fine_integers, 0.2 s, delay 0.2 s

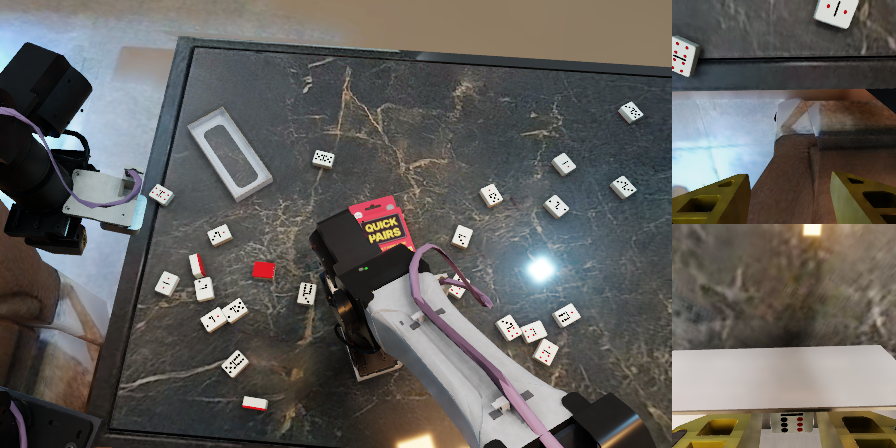R 227 -90 22, -1 -1 -100, -83 -56 1, 28. L 249 282 122, -1 1 -100, -98 -21 0, 41. Camera 96 -82 729, 36 10 -93, 28 -96 0
22706,-8978,2167,27581,-14714,14,2797,24856,28193,12185,-24448,19713,136,4052

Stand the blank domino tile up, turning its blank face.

22259,-9095,6433,27443,-14480,-199,2688,24833,28197,12163,-24454,19719,160,4040
